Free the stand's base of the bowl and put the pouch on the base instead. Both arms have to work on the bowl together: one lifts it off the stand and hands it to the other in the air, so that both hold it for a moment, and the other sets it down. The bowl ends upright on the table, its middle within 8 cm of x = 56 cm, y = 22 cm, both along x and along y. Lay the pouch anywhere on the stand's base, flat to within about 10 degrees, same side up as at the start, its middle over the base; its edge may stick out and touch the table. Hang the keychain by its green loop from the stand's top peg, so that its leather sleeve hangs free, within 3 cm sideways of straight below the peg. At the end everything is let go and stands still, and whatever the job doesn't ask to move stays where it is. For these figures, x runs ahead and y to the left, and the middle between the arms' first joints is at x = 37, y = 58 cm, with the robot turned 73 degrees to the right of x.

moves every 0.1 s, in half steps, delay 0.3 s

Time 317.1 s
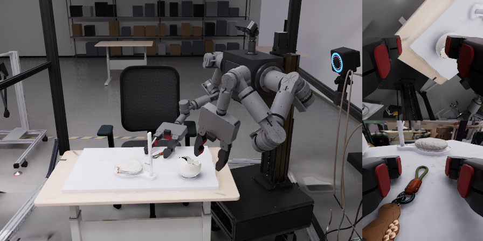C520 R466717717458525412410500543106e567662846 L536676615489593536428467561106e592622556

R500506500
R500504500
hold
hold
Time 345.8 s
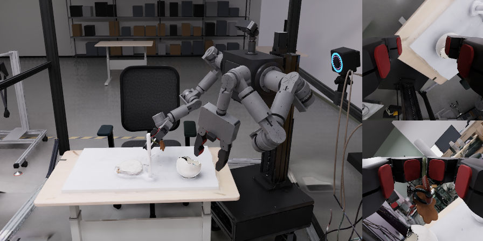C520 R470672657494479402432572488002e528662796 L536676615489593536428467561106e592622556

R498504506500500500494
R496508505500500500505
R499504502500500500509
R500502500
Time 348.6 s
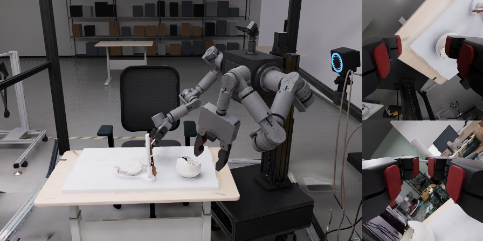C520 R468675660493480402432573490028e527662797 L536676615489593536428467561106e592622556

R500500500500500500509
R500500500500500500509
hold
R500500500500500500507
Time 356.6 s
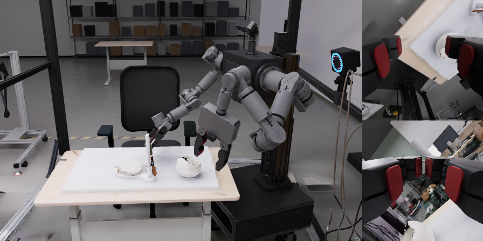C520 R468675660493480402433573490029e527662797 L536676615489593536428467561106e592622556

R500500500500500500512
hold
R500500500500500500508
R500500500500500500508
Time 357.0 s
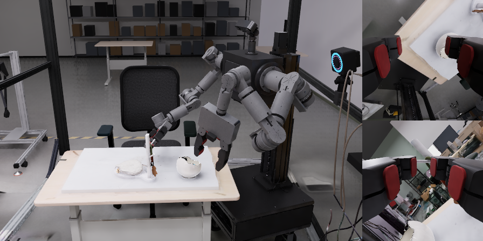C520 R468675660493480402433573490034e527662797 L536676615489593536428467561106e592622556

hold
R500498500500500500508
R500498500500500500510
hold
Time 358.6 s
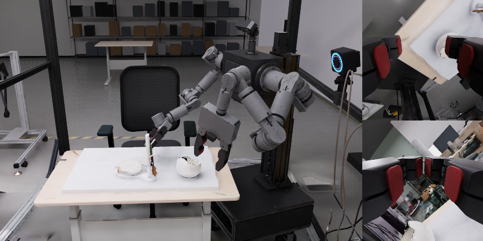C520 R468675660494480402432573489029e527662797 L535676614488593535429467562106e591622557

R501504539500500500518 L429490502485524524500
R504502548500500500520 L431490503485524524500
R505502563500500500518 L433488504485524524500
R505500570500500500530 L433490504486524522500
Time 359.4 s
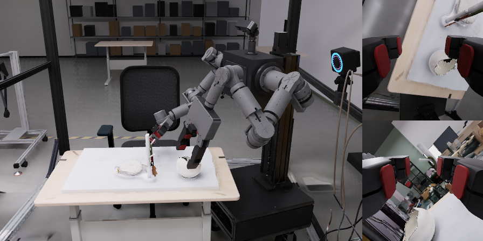C520 R470676679494480402432573489080e532665810 L507672616467591523468466588106e582620562

R502500541 L435490503486524522500
R500500511 L435490503485524524500
L434492502485524524500
L434492502486524522500
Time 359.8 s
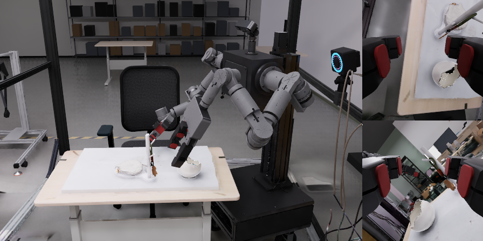C520 R470676694493480402432572490106e534666819 L493670616455587520490473596106e582621563

L434490502486524522500e509504493
L432490501486524522500
L429494502486524522500
L427496508486522522500
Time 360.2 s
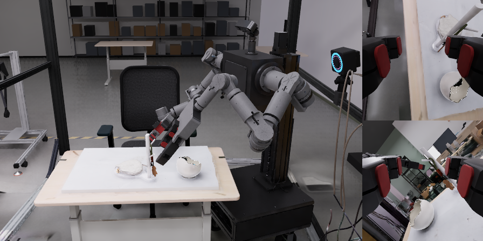C520 R470676694493480402432572490106e535666821 L479668617444580521512483598106e583624563

L437506511490516516500
L442516515494510511500
L447522524496506505500
L452528528
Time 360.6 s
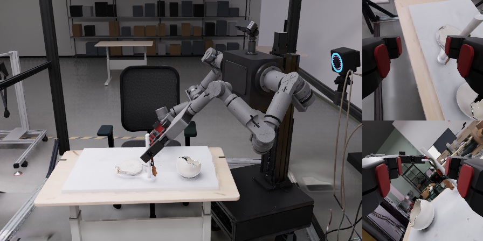C520 R470676694493480402432572490106e535666821 L464667617435573522530497595106e584626563

L472516518
L492504506
hold
hold
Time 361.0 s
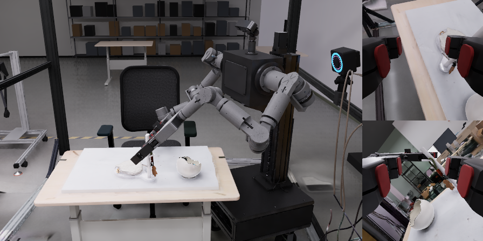C520 R470676694493480402432572490106e535666820 L454672622434572523533500594106e580627567

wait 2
L500500513
L501502522
L500502523
L500502525502500501500
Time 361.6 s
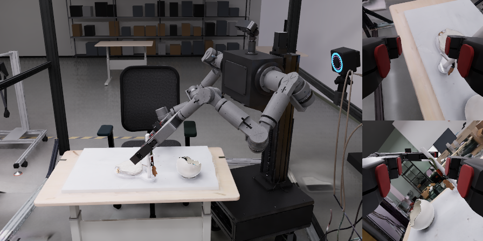C520 R470676694493480402432572490106e535666820 L454673623434571523534500594106e579628568

L502502520
L503502516
L504500514
L504500512
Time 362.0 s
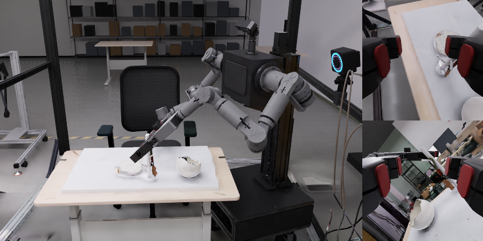C520 R470676694493480402432572490106e535666820 L454673627434571524533500594106e578629570

L504500512
L504500512
L506500513
L506500513
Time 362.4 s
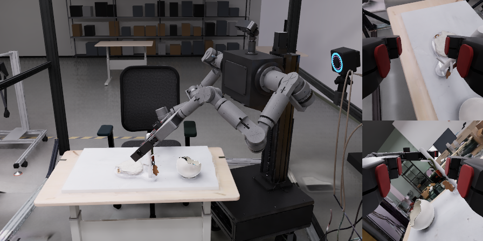C520 R470676694493480402432572490106e535666820 L454672629433571524533500594106e578629571

L504502512
L504502512
L504500508
hold
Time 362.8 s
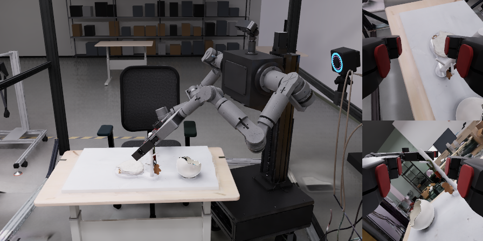C520 R470676694493480402432572490106e535666820 L455672632433571524533500594106e577630572

hold
hold
hold
hold
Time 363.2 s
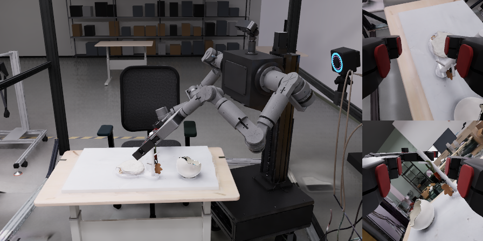C520 R470676694493480402432572490106e535666820 L456672633433571524533500594106e577630573

hold
hold
hold
hold
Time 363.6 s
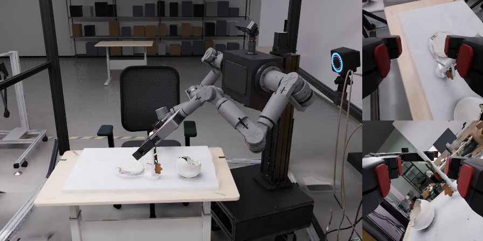C520 R470676694493480402432572490106e535666820 L456672633433571524533500594106e577630573

hold
hold
hold
hold
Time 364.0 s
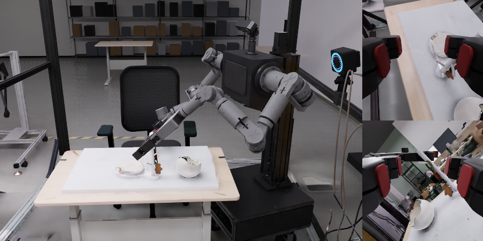C520 R470676694493480402432572490106e535666820 L456672633433571524533500594106e577630573

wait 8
L496500488
L492500476
L494498475
L497496471
L514490460
L530486447
L536482441
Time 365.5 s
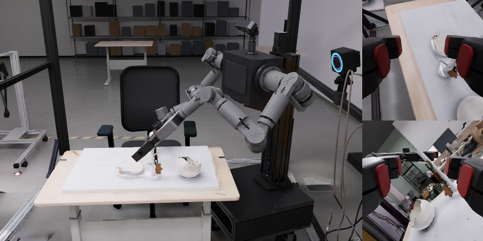C520 R470676694493480402432572490106e535666820 L455673630434571524534499594106e579629571

L540484440
L542482443
L542482441
L525490466
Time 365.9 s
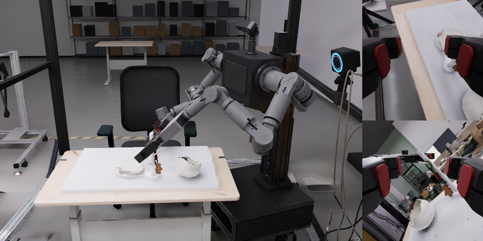C520 R470676694493480402432572490106e535666820 L461669619433571524534499594106e585628564

L508498490
L500502500
hold
hold
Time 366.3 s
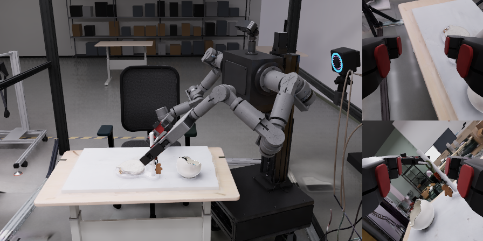C520 R470676694493480402432572490106e535666820 L467666609434571523533500594106e592626557

hold
hold
hold
hold
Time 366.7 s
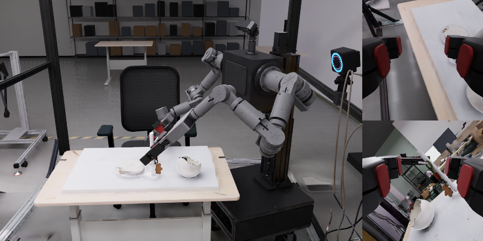C520 R470676694493480402432572490106e535666820 L467667609434571524533499594106e592626557

hold
hold
hold
hold
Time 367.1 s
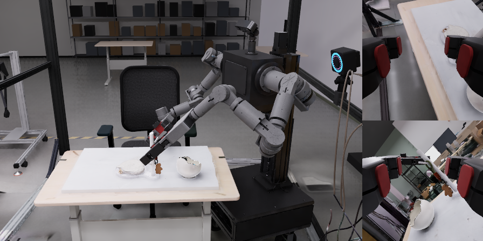C520 R470676694493480402432572490106e535666820 L467667609434571524533500594106e592626557

hold
hold
hold
hold
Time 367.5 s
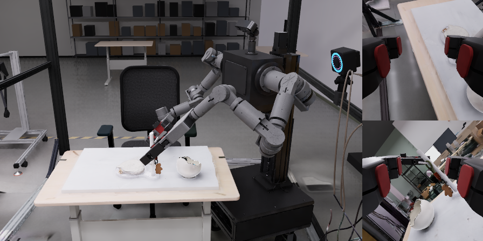C520 R470676694493480402432572490106e535666820 L467667609434571524533500594106e592626557

done
